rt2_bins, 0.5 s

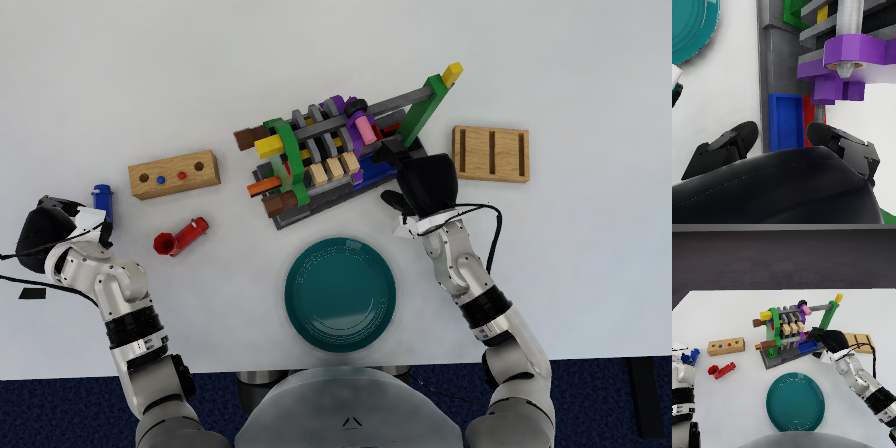R 359 -71 53, 34 54 -77, 78 29 55, 47, tips -14 53 126, -16 109 124, -48 41 56. L 302 385 47, 41 -9 -91, 57 80 18, 31, tips 9 57 124, 11 97 131, 47 35 55. Camera 155 15 692, 20 -1 -98, -3 -100 1

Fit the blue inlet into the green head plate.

0 128 128 128 128 128 128 118 128 128 128 128 128 128 128 128 128 128 128 151 128 129 128 219 128 128 128 128 128 128 128 128 128
